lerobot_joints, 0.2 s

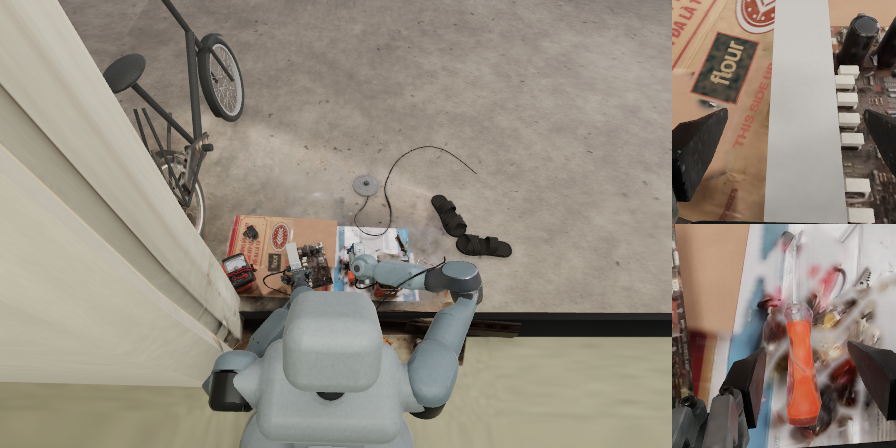R joints 9 60 -81 85 120 -11 42, 566 -84 69, 46 10 -88, 17 -99 -2, 57. L joints 57 -72 7 -99 -54 25 -64, 520 160 99, 71 22 -67, 29 -96 -1, 85. Camera -119 9 1451, 54 -1 -84, 2 -100 3
{"right_j1.pos": 9.0, "right_j2.pos": 59.8, "right_j3.pos": -81.2, "right_j4.pos": 84.7, "right_j5.pos": 120.2, "right_j6.pos": -11.4, "right_j7.pos": 42.0, "right_grip.pos": 56, "left_j1.pos": 56.9, "left_j2.pos": -71.7, "left_j3.pos": 6.6, "left_j4.pos": -99.5, "left_j5.pos": -54.0, "left_j6.pos": 25.4, "left_j7.pos": -63.6, "left_grip.pos": 83}

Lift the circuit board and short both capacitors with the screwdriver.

{"right_j1.pos": 11.8, "right_j2.pos": 56.5, "right_j3.pos": -78.0, "right_j4.pos": 91.5, "right_j5.pos": 122.0, "right_j6.pos": -13.9, "right_j7.pos": 46.4, "right_grip.pos": 57, "left_j1.pos": 59.9, "left_j2.pos": -70.7, "left_j3.pos": 7.8, "left_j4.pos": -108.1, "left_j5.pos": -55.6, "left_j6.pos": 27.1, "left_j7.pos": -69.5, "left_grip.pos": 84}
